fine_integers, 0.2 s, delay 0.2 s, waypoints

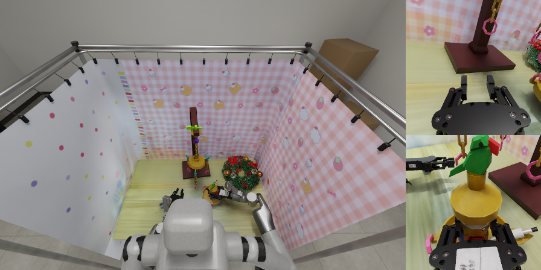R 365 -111 111, 33 90 -27, 94 -35 0, 42. L 378 125 87, 96 -27 -2, -25 -93 25, 30. Camera -113 -31 1173, 69 0 -72, 0 -100 1
36532,-11102,11143,-16947,-11796,-12870,4196,37836,12503,8742,20192,-201,19093,2969

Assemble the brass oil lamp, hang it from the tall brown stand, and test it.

40417,-7270,12174,-17708,-11109,-13435,3058,37873,12526,8727,20161,-229,19114,3052
